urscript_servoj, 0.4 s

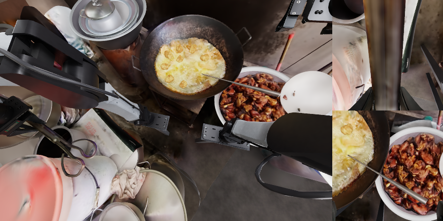R joints -14 76 99 -84 -5 -10, 272 -242 556, 49 -3 -87, -4 -100 1, 98. L joints 114 94 107 -92 -4 41, -138 470 503, -15 15 -98, 95 -26 -18, 26. Camera -84 4 798, 26 19 -95, 24 -96 -12
servoj([-0.2371, 1.3273, 1.7232, -1.4645, -0.0867, -0.1773]) # right
rq_move(0) # right
servoj([1.9919, 1.6349, 1.8686, -1.6041, -0.0769, 0.7075]) # left
rq_move(189) # left

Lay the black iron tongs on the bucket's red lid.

servoj([2.1596, 1.6938, 2.0338, -1.6042, -0.1408, 0.8245]) # left
rq_move(254) # left
